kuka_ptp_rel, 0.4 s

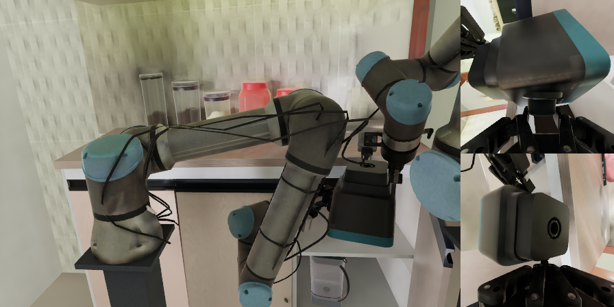R joints 111 -97 142 11 114 -60, 256 -251 675, 63 -18 -75, 72 -20 66, 0. L joints 6 -9 121 -290 -59 -82, 325 -93 579, 61 -79 -4, 10 13 -99, 48. Camera -581 55 1019, 94 14 -31, 12 -99 -6

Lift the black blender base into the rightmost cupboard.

R: PTP_REL {A1 -2.82, A2 15.32, A3 1.49, A4 -20.44, A5 1.05, A6 -2.06}
R: GRIP(0.2)
L: PTP_REL {A1 3.15, A2 7.64, A3 -13.26, A4 4.61, A5 0.80, A6 0.51}
L: GRIP(6.7)
